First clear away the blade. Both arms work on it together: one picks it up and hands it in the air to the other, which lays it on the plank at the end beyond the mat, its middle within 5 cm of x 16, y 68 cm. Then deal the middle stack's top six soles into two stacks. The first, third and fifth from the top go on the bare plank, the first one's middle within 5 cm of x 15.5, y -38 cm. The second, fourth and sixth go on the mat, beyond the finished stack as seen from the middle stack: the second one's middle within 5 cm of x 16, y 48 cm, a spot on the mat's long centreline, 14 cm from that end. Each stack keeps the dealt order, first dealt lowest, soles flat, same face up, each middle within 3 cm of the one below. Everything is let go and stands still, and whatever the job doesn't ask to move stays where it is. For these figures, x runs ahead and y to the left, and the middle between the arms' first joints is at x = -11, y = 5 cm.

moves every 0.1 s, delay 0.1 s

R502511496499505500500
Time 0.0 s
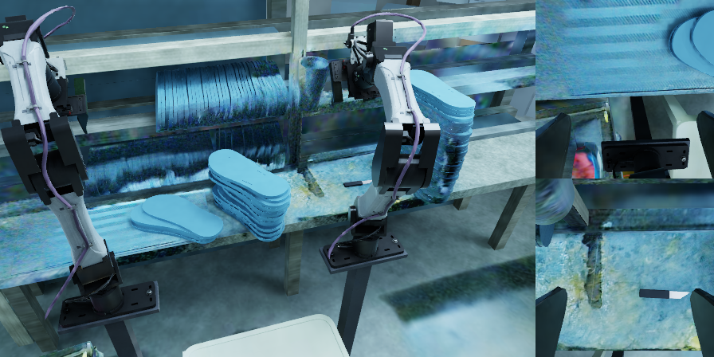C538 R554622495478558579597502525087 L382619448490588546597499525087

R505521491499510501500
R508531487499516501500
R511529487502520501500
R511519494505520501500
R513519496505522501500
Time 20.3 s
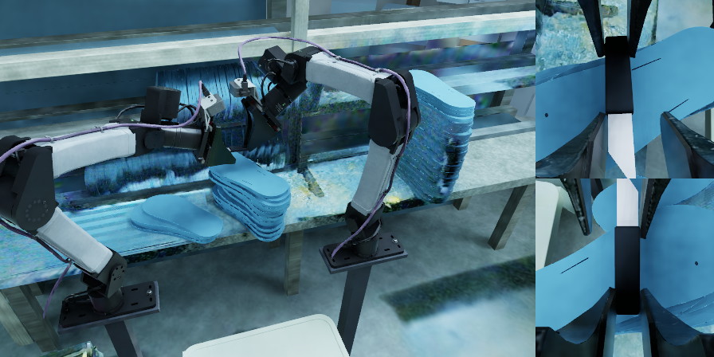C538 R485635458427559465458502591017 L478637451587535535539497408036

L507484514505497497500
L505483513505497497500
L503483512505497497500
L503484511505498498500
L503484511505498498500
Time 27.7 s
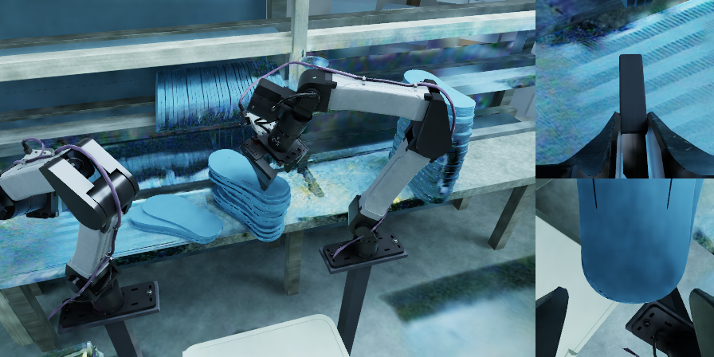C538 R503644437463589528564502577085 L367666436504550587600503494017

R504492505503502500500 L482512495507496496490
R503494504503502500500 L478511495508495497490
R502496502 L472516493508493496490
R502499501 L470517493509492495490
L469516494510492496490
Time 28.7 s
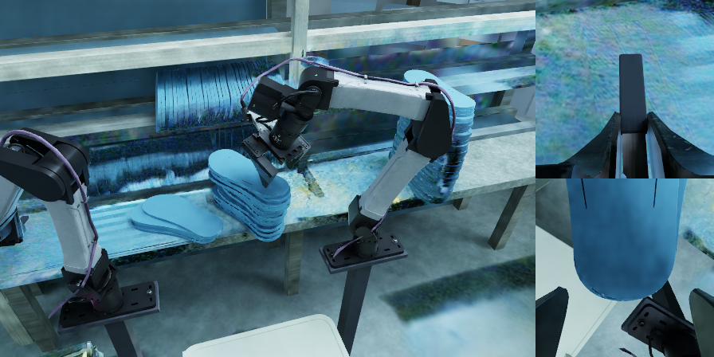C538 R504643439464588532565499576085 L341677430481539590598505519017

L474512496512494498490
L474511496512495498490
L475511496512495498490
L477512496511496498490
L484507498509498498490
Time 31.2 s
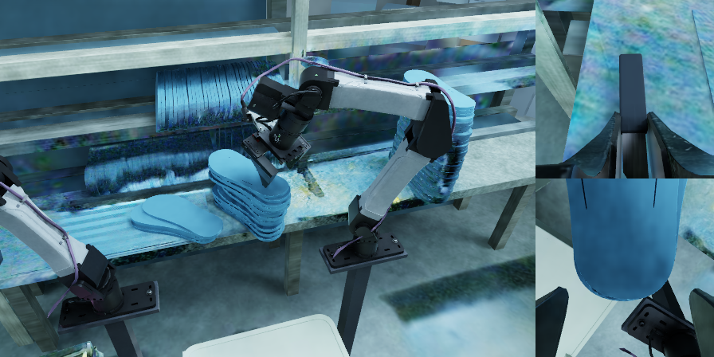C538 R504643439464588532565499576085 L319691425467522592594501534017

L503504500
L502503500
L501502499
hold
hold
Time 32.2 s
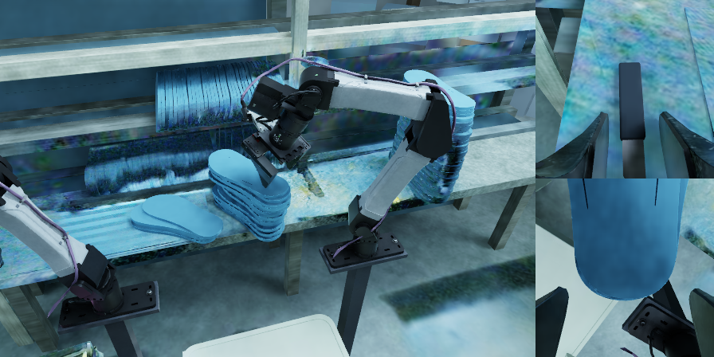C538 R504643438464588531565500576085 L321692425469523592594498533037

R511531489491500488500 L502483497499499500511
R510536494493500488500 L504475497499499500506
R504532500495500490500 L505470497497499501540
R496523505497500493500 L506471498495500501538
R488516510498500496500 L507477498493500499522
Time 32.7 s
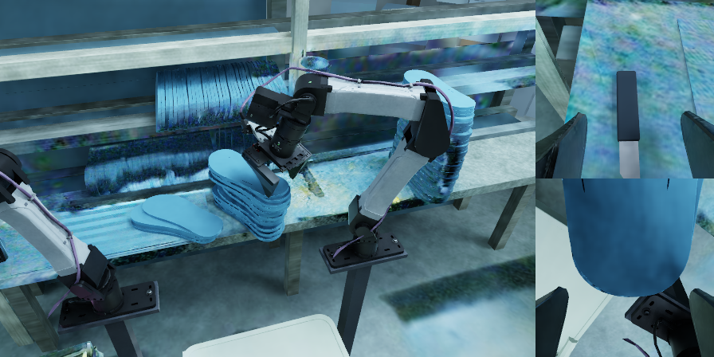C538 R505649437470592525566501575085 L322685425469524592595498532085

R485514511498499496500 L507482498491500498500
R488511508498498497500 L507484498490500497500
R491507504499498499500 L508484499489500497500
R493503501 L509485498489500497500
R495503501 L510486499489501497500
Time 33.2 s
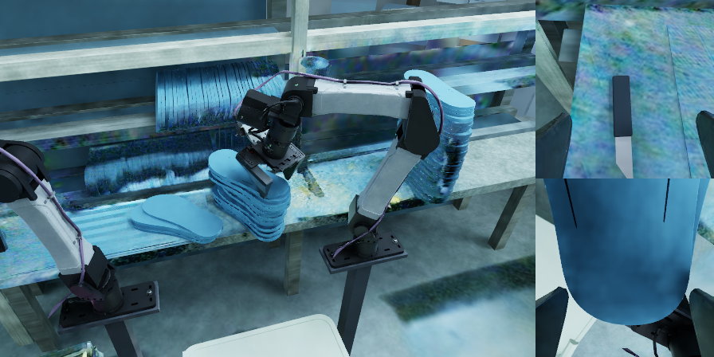C538 R502652439473593525567499574085 L323679423471531590595498531086

R496503501 L510488500490501497500
R496503501 L509490500491501497500
R497503501 L509490500491501498500
R498503501 L508488500491501499500
R499503500 L507486501492501500500
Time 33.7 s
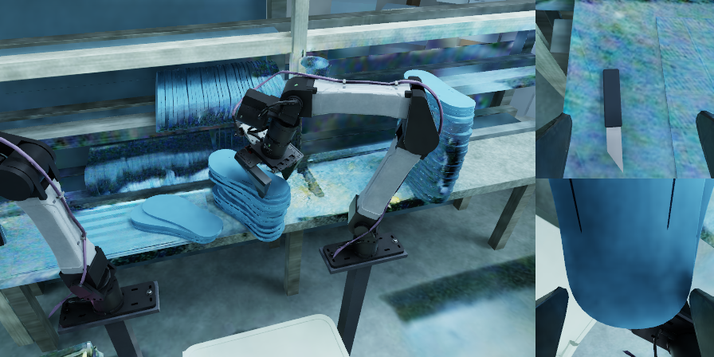C538 R501652439473593524566500575085 L325676423475541588595496530086

L506486501493500501500
L505489500495500501500
L504492500496500502500
L502492501497500502500
L500491501497500503500
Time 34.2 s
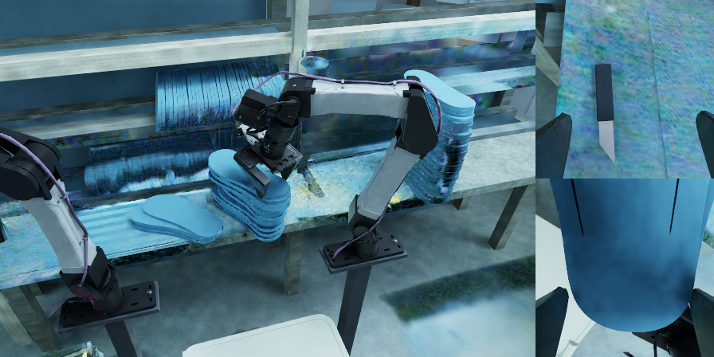C538 R501652439473593524566500575085 L327675423476545586596495529086

L500491501497500503500
L499491501498500503500
L499494501
L499498500
hold
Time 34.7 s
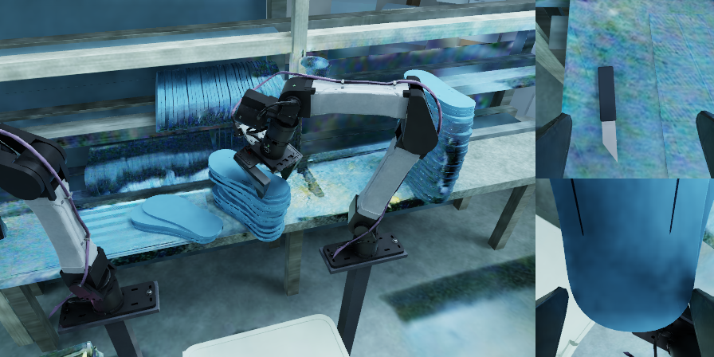C538 R501652439473593524566500575085 L327672423475546585596498529086

hold
hold
hold
R501501500500500499464 L514498501496500499500
R501501500500500499464 L529496502492500498500
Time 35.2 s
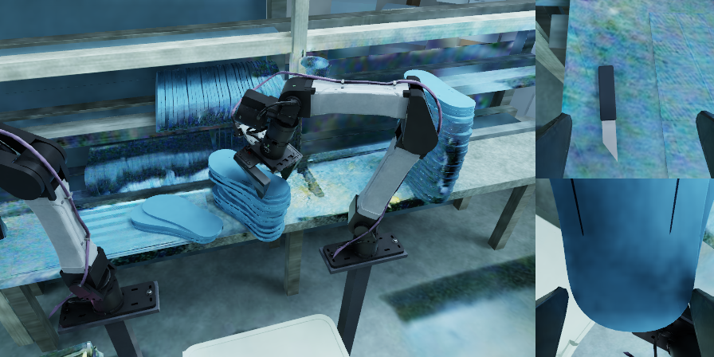C538 R501652439473593524566500575081 L327672423475547585596498529086

R501501500500500499473 L542494502488501497500
R501500500500500499473 L551499501486500494500
R501500500500500499473 L554507497484499491500
L544515494487498489500
R502495500500500500490 L543516493487497488500
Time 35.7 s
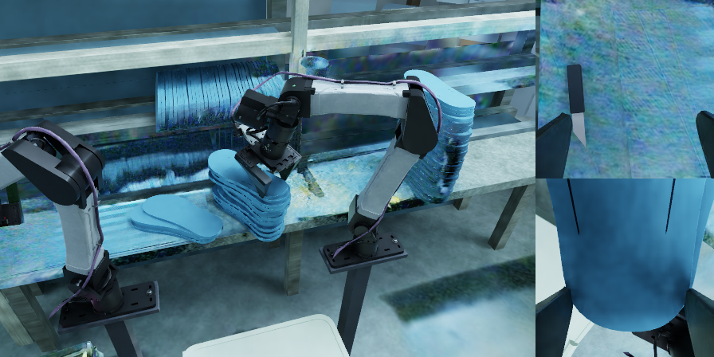C538 R501652439473593524566500575077 L340665426476557579597506525086

R504489500501500501490 L545515493486496488500
R505484500502500502490 L553513495484496488500
R505483500 L543511494487496490500
R515483504502504502490 L541512492486495489500
R526483507502507502490 L543514491485494488500
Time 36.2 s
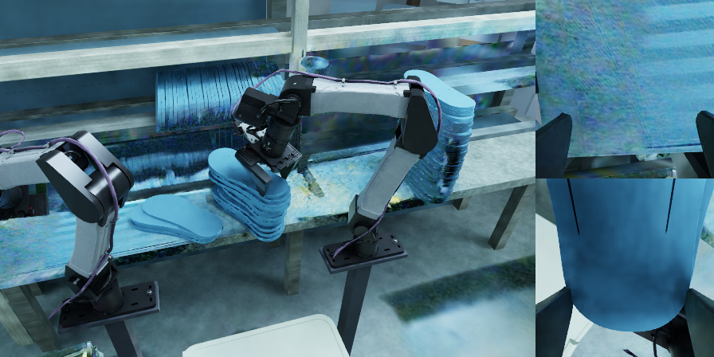C538 R501651439473593524566500575077 L356663427480569569597506522086

R536483510502509502490 L549512491483494488500
R531485508502508502490 L537510491487494491500
R536493509502509500490 L532510489487492491500
R542501511501510498490 L530509490487492491500
R551505515501512497490 L535506492486493492500
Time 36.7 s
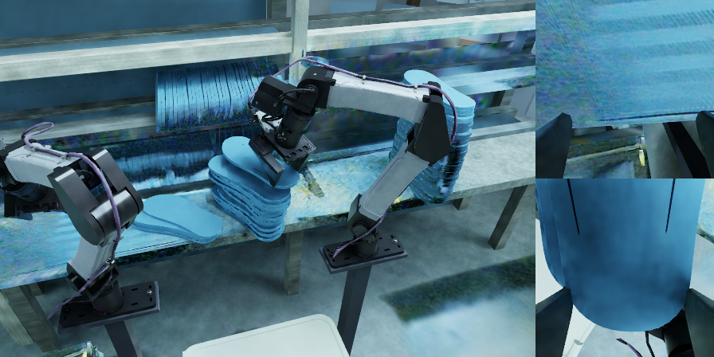C538 R510646443472592527572502569077 L370663427486579559598503520086

R542503510501509498490 L526503493489493494500
R540505508500507498490 L524499493490491496500
R540510509499506498490 L526498494489491496500
R540512509499506497490 L528497495490492496500
R540512508499505498490 L531496496490491496500
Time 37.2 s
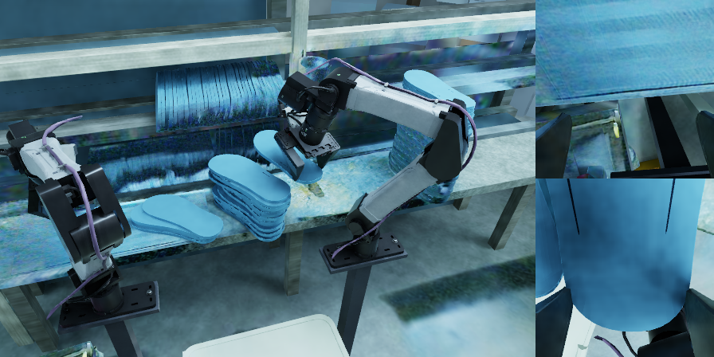C538 R527649451479592533585500553077 L386662427492587548599500517086

R538513508499504499490 L533496495489489496500
R529512505 L525498495491489497500
R526513505500500500490 L526497495491488497500
R524514506500499501490 L527497496490487497500
R520512506 L523498498492489498500
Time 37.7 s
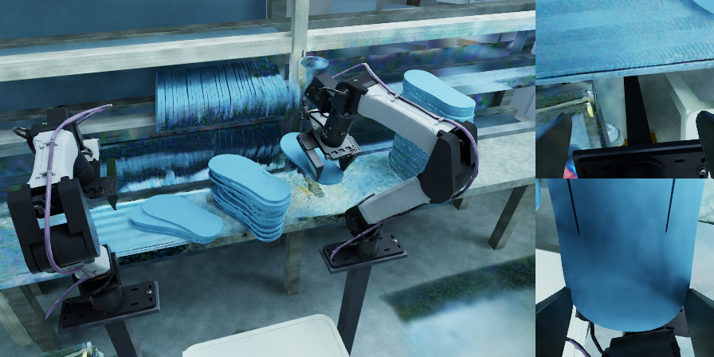C538 R541655454486594531590499543077 L400659428495591540598498518086

R518513509503499502490 L524498499492488498500
R516514512504497503490 L527499498491487498500
R514513511504498503490 L524499499492489499500
R515514513505498503490 L526499501493488499500
R516517516505497503490 L527499502494486499500
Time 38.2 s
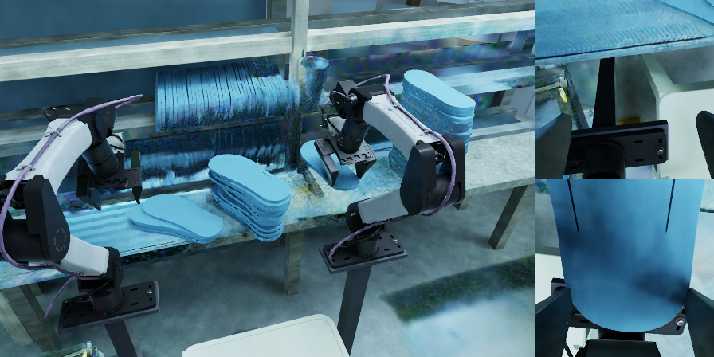C538 R549660456488595530593500537077 L412656428497594534598496519086

R516516515505498503490 L524498502495488500500
R517519517506498503490 L527496504496487500500
R518521519506497503490 L529497505496486500500
R518522519506498502490 L529497505496487500500
R520523521506497502490 L530498506497487500500
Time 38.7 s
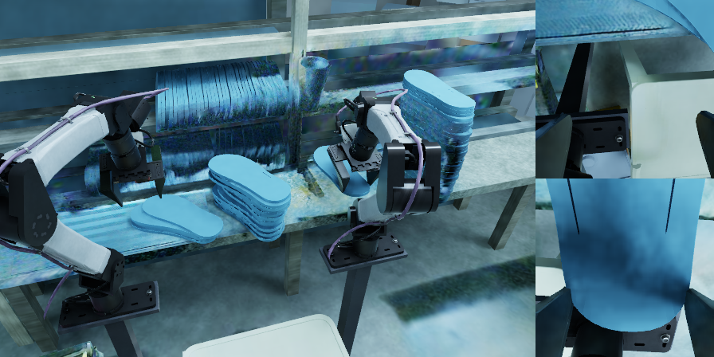C538 R559669459489594531595501531077 L426653430499595530597493523086

R521524523507497502490 L530497507497486501500
R525527524507498502490 L533497507498487501500
R517518520507497501490 L521500506498488502500
R515517521508496500490 L521500506498488502500
R516518521509496500490 L525499507498488502500
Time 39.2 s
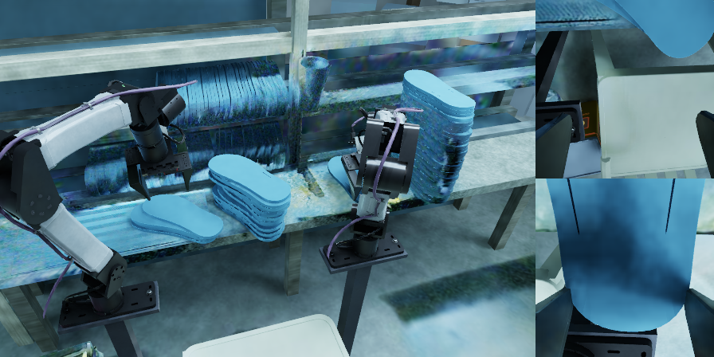C538 R569679464489595529596503527077 L441650432501596529595490529086

R520524521507497501490 L534497510499488502500
R516519517506497501490 L526501508499490502500
R509513516507496500490 L524502508498488502500
R504509514508496500490 L526502508498488502500
R502511511506496500490 L534500510498488502500
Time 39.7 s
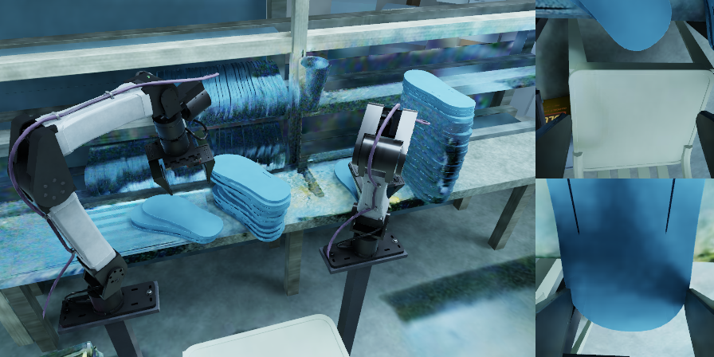C538 R575687468489594532596502528077 L456646434502596529593487535086

R501510508505497501490 L526503507498490503500
R500510507504498501490 L525504507498489503500
R499509506505498501490 L526505507498488502500
R498511505504498501490 L535504508498488501500
R498509504504499501490 L526507507498490502500
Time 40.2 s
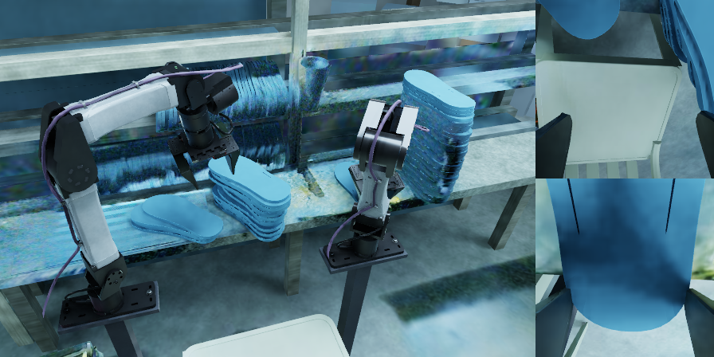C538 R576691469489594532596502529077 L469643436505596528590484540086

R498505505504499501490 L526509506497489502500
R498502503503499501490 L528509506496488502500
R497502502503499502490 L537509506496487501500
R497501502503499502490 L528512504496489501500
R497501502503499502490 L525514503495489501500
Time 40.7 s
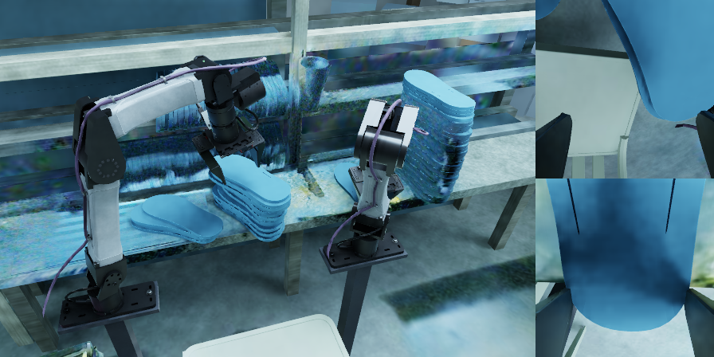C538 R576693470489593534596501529077 L486642439507596528586480548086

R497500502 L522513502495489501500
R498500502 L526511503495489500500
R498499502 L523514501495491501500
R498499502 L518516500494492502500
R499499501 L511516500495493503500
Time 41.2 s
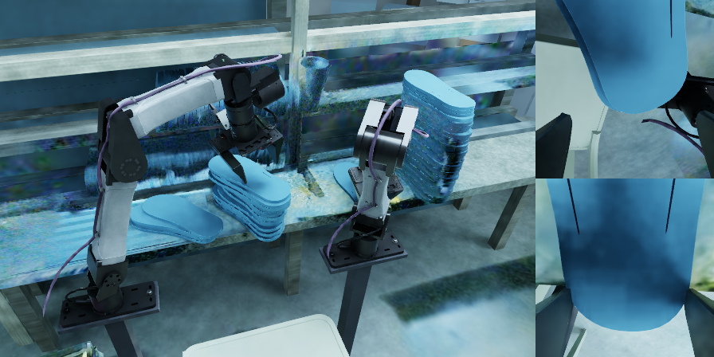C538 R576693470487593535595502530077 L495641440509596527581477554086

L509515500495493503500
L507516500495494503500
L508516500495494503500
L509517500495495504500
L509517500495495504500
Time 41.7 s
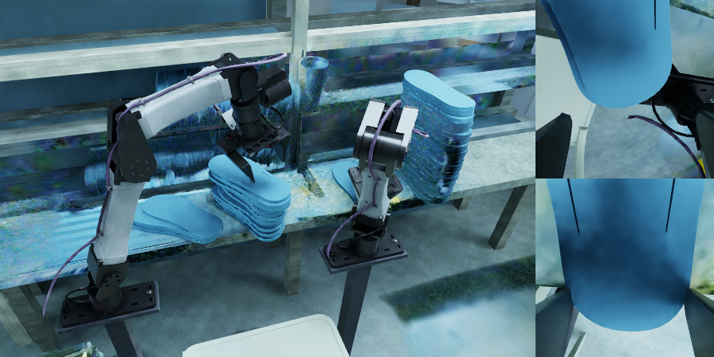C538 R575693470486592536595502530077 L499640440510596526578476557086

L509517500495495504500
L505518500495495504500
L502518500496496504500
L500518499496497504500
L500518499496497505500
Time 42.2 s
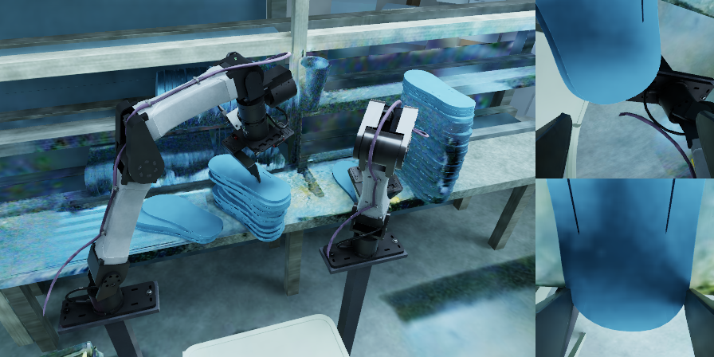C538 R575693470486592536595502530077 L502640440511596526577475559086

L500518499496497505500
L500518500496497505500
L500516500496497504500
L499511500497498503500
L498505500
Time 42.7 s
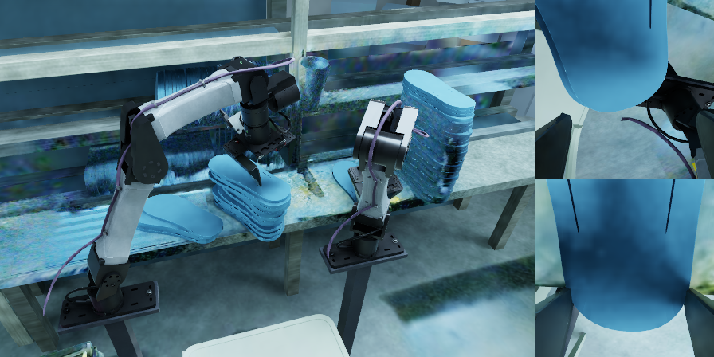C538 R575693470486592536595502530077 L502644440507597523576480561086

L498502500
L498501500
hold
hold
R500500500499500499514 L505507496495496499500
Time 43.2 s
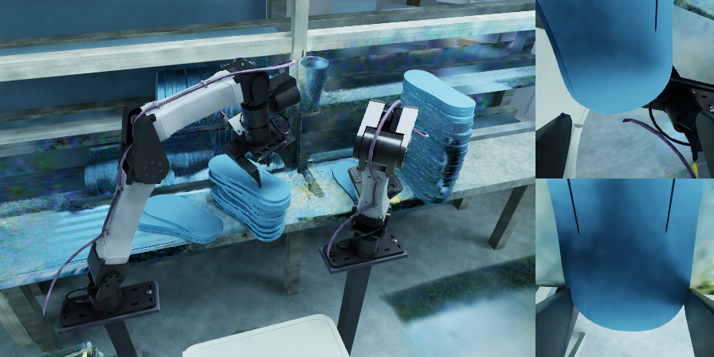C538 R575693470486592536595502530077 L502644440507597523576480562086

R500500500499500499510 L512512492489493497500
R501500497499500499509 L516516490486490496500
R503499494 L518515489485489495500
R503492491 L518509490486489494500
R503486489 L517504491487489494500
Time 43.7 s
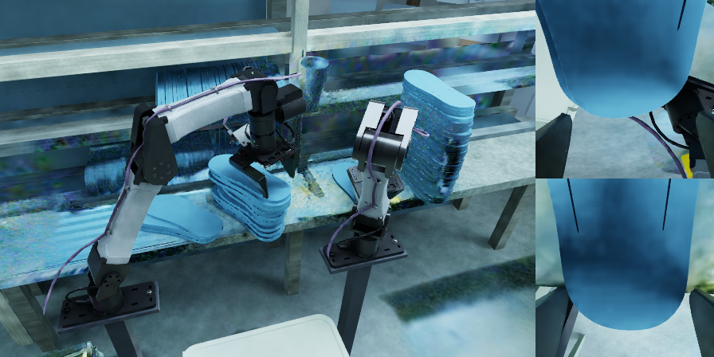C538 R576692470487592537595501530085 L506651437506599510570489570086

R500476490504499503500 L514502493489491494500
R499469494510499505500 L511501494492493495500
R497471499511498505500 L507499497494495496500
R493481502507496505500 L503506500493496499500
R491491502502495505500 L499512503491498501500
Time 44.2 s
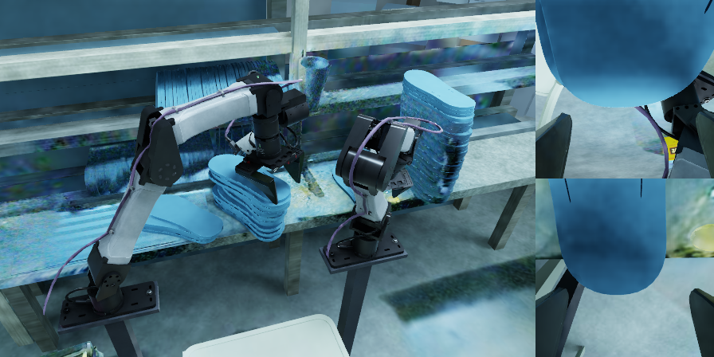C538 R578685467489588546597498526085 L510653434510599499563494577086

R492495502500496504500 L498512504492498502500
R495495503500497503500 L494506506495499501500
R496495504501497503500 L492497506
R496494504501497503500 L491494506
R497495504501497502500 L490494506
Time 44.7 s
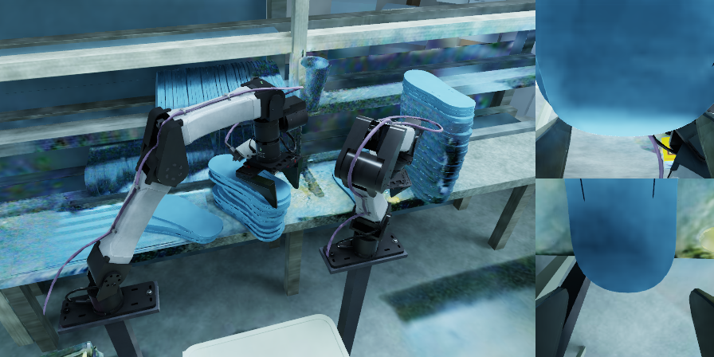C538 R577684467486588546596501529085 L509658436507599493560501580086

R497498502 L489494505500502500500
R498500500 L488494505
L486494506
L486494506
L487494505
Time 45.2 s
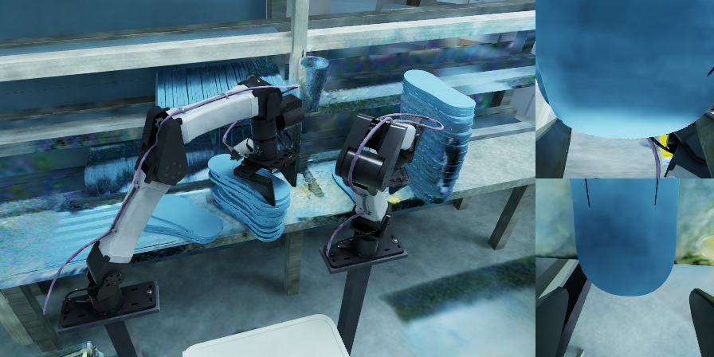C538 R576683468484587546595501531085 L508658437508599490560503580086

L488494505503502501500
L489493505504502501500
L489493505504502501500
L489493505504502501500
L489493505504502501500
L491493505504502500500
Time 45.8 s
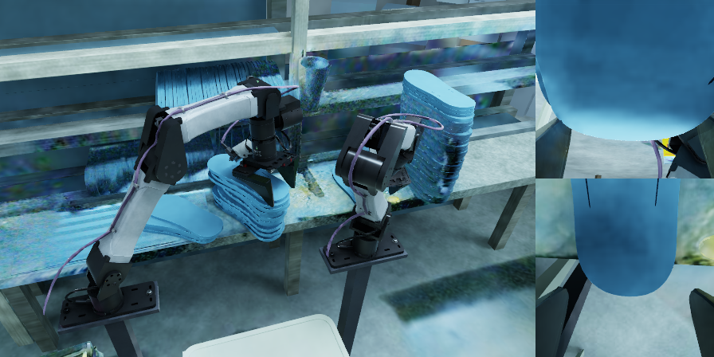C538 R576683468484587546595501531085 L507658437508599489561504580086

L493493505504501500500
L497493503503501499500
L501494501
L503495498
L504496498
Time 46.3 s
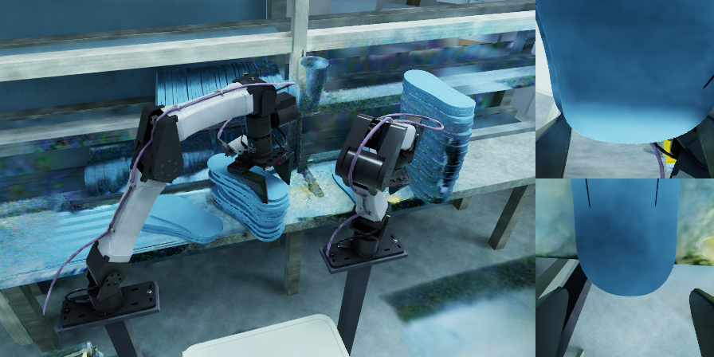C538 R576683468484587546595501531085 L504657439506600493562502579086

L504497498
L504497498
L504497498
L504497498
L503498498
L503498499
L503498500
L502499500
L502499500
L502499500
L502499500
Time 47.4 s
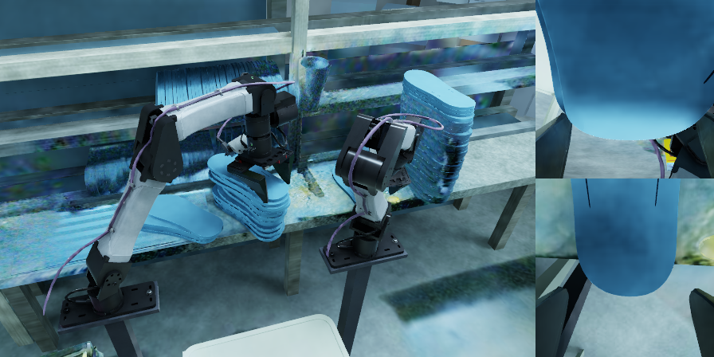C538 R576683468484587546595501531085 L504656439507600493562502579086

hold
hold
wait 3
R492494499498501500500 L501501501500500500464
R483488499496501499500 L501501500500500500464
R474480498494503498500 L500501500500500501474
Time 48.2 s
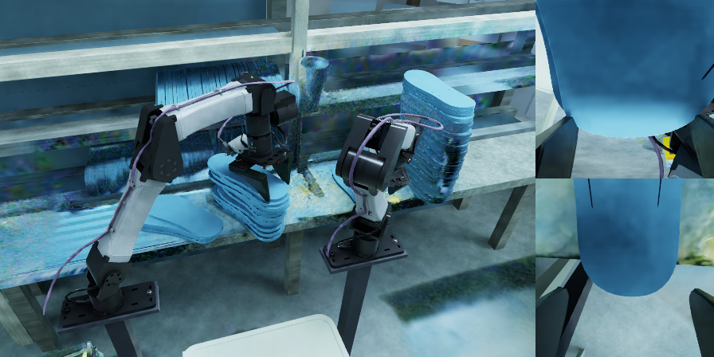C538 R575683468483588545595502532085 L504656439508599493562501579077

R471474496493505497500 L500502500500500501474
R481480494494508497500 L500502501500500501474
R480481491492510497500 L498495499504500500490
R477480490491511496500 L496487499508500499490
R471474490492508496500 L485483496508503499490
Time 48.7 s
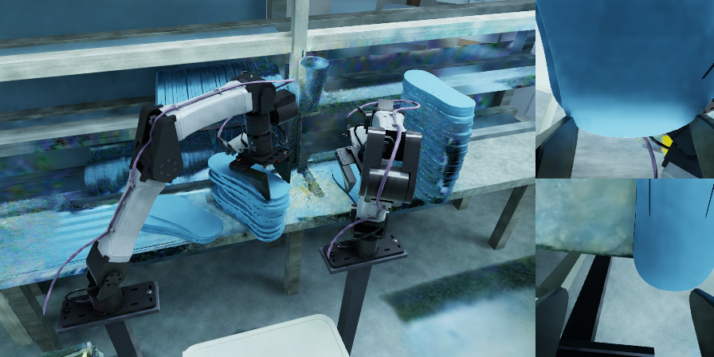C538 R563674468483591538594503535085 L504655439509599494562500579077

R472472490493509496500 L474481494507507500490
R482480489494510496500 L472487496505507501490
R482482486495508497500 L467494496503510503490
R481480484496505497500 L461502497502510504490
R481478485498503497500 L460504498501510505490
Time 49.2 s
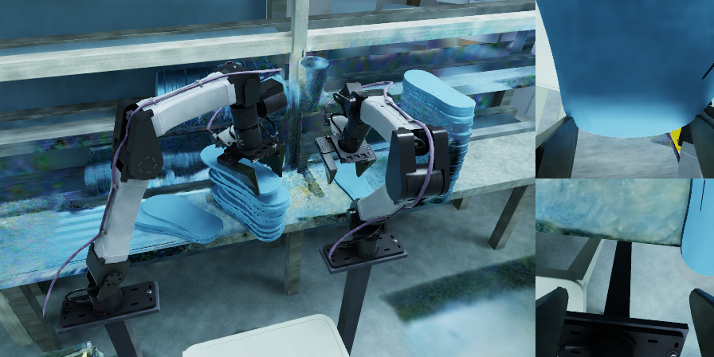C538 R549664465484593532593503536085 L497648434511599497567495574077

R482478485500501498500 L457503497502510503490
R485480483501499499500 L456502496502510502490
R485480481503497499500 L451504493501509502490
R491484487504499499500 L465503497502508501490
R492486489505500500500 L466505496502508501490
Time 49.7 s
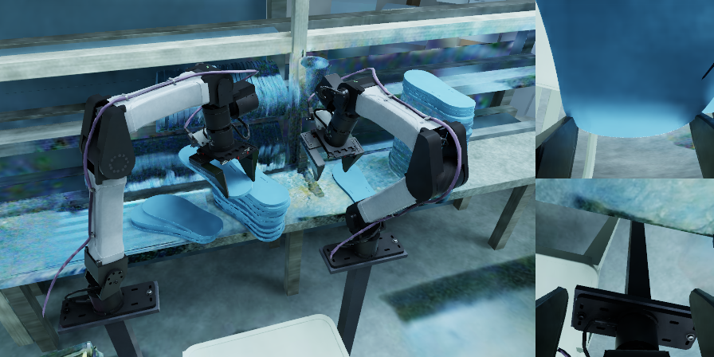C538 R539656458480593530589504546085 L480647432509600495572497569077

R491488490505499500500 L464508495501508501490
R487486489505497500500 L456510493500507502490
R490487493505499500500 L464507495501506502490
R490488494506500500500 L465506494501507501490
R488491494506499500500 L462508492500508501490
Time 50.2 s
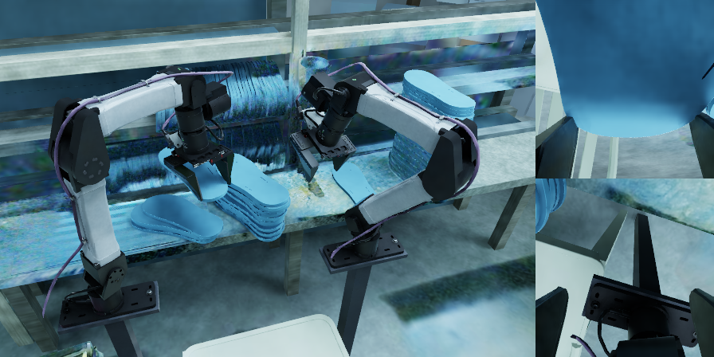C538 R532651452476592530584504555085 L466648429509600496576496565077

R483490492506498501500 L454510491499508502490
R488491497505500501500 L463508493500507502490
R485492497505500501500 L463507491500508502490
R481494496506499501500 L460509490499509502490
R474495492506497501500 L453510488498508503490
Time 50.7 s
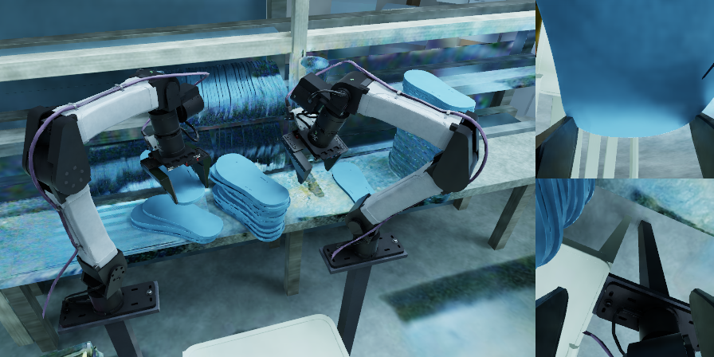C538 R525649446471591530577503564085 L451649427509600496578496562077

R479495497506500502500 L462508489498508503490
R473493498506500503500 L462508487498509503490
R465493497507498505500 L459509484497509503490
R456492493508494506500 L452510482495509504490
R464493498507498507500 L464508483495508503490
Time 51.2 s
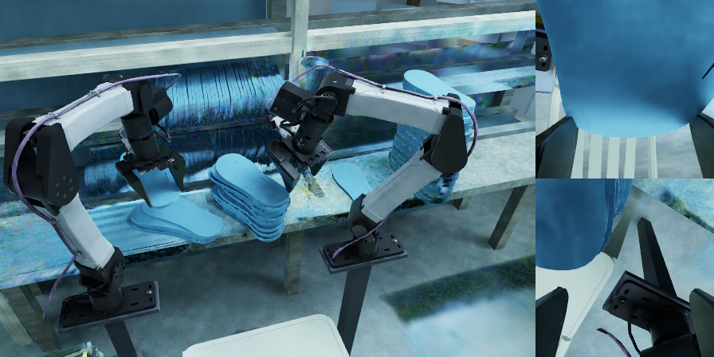C538 R517649440472592527570500572085 L438650426509600498580494560077

R467492501507500508500 L464508482495510503490
R468491502507500508500 L460509480494510504490
R467491500507498508500 L457509480494509504490
R473492503506500508500 L455509478494510504490
R481492506505502507500 L453510477494511504490
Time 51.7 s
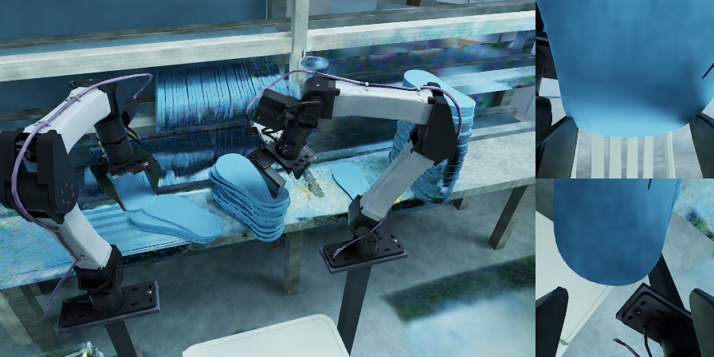C538 R508649436469591527564499577085 L424651424509600498582494557077

R486492508505504507500 L459510478494511504490
R487492508505503507500 L459511478493512504490
R488494508505503506500 L458512477493513503490
R488494508505503506500 L462512479493511503490
R490495506504503505500 L461513479494512502490
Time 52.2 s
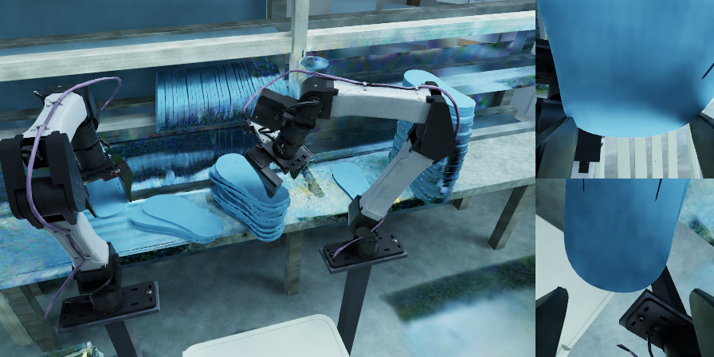C538 R506649437467590529564499577085 L408653420507600497584495554077

R493496504503502504500 L460514480494513502490
R496497503 L463514482494512502490
R498498502 L462517484495513502490
L460521486495514501490
L460522486494513501490
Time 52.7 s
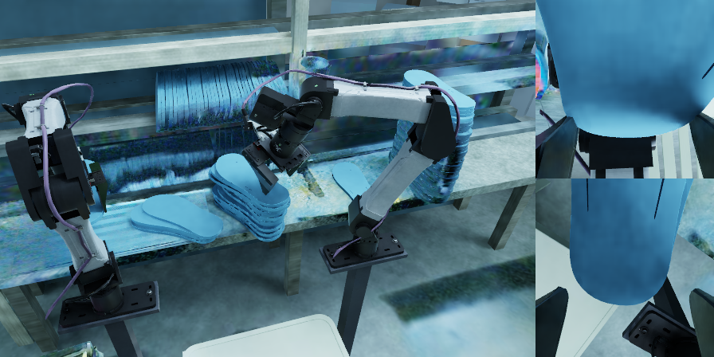C538 R504648438463587532566499575085 L393656415506600496588497547077

L460526487494514501490
L460528488495515500490
L458531487495514500490
L460537491496513500490
L464542494496512500490
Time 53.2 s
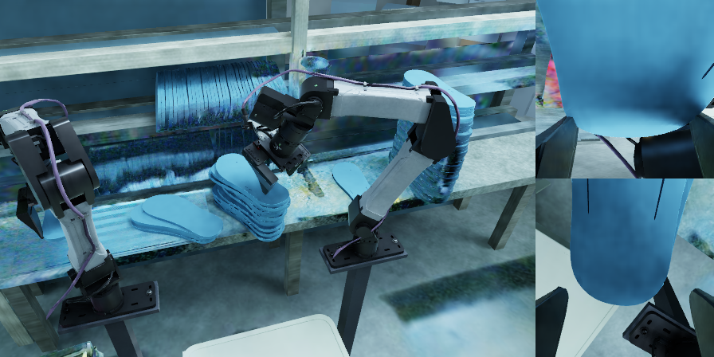C538 R504648438463587532566500575085 L380663412506600494592497540077

L467545496496512500490
L475536497496510501490
L481538500497507501490
L487539502497505501490
L490542502496504500490
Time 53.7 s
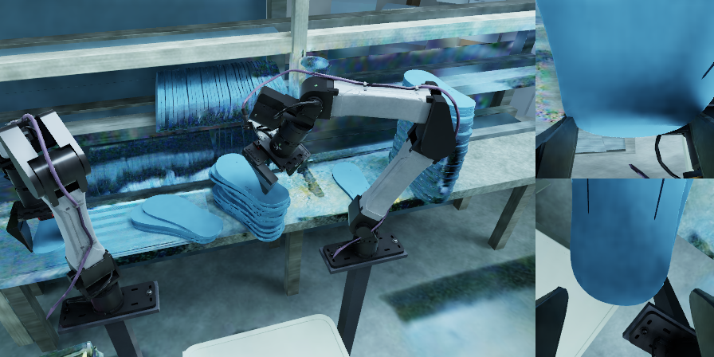C538 R504648438463587532566500575085 L371675413505600493595497532077

L492538501496503500490
L493532500497503501490
L495528498497502501490
L498525496496502500490
L500522494495502499490
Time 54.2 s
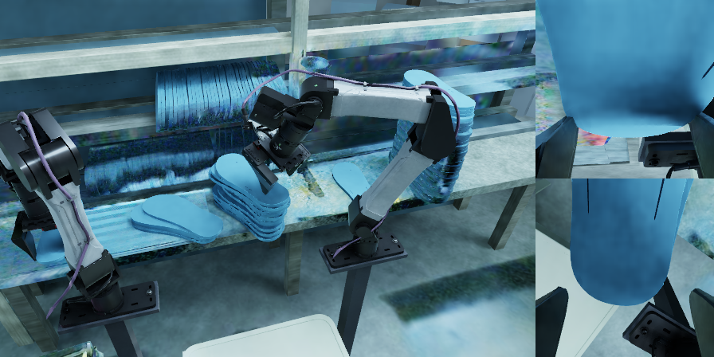C538 R504648438463587532566500575085 L368686415504600494595498531077

L501520493495502499490
L502520492495502499490
L503520491495502499490
L503520490495502498490
L503519490495502498490
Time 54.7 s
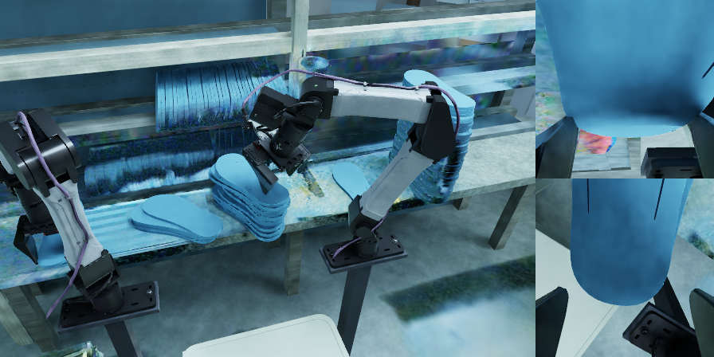C538 R504648438463587532566500575085 L368689416503600495595499531077

L503516490495502498490
L504513491494502498490
L504511491494502498490
L504511490494502498490
L504510490494502498490
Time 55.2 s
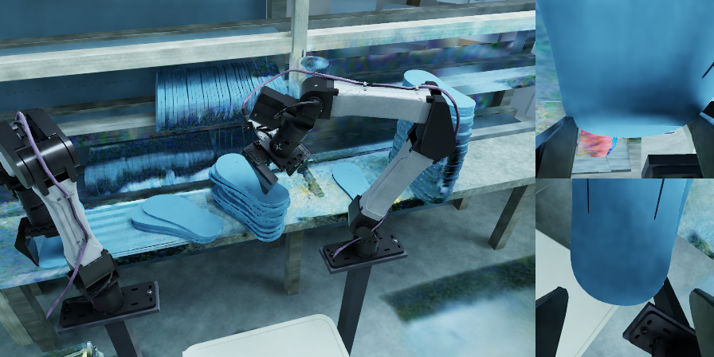C538 R504648438463587532566500575085 L367691416503600495595499531077

L504510490495502498490
L504509490495502498490
L503506493497502499490
L500502497
hold
